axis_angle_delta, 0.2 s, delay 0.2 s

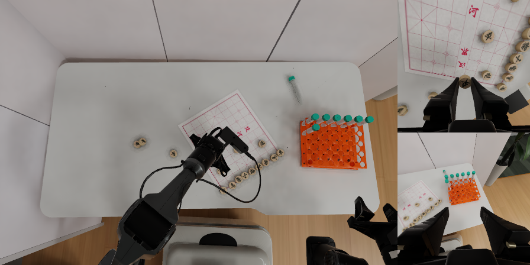R 164 -351 272, 72 -17 -67, -24 -97 -2, 67. L 322 50 59, 3 -5 -100, -71 -70 1, 25. Camera 210 92 938, 22 0 -98, -1 -100 0

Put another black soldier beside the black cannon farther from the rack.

right position: 0.0 0.0 0.0; rotation: 0.57 -0.81 -0.10 0.1; gripper: 6.8
left position: -0.4 -5.0 -1.0; rotation: 0.75 -0.03 0.66 0.8; gripper: 0.0
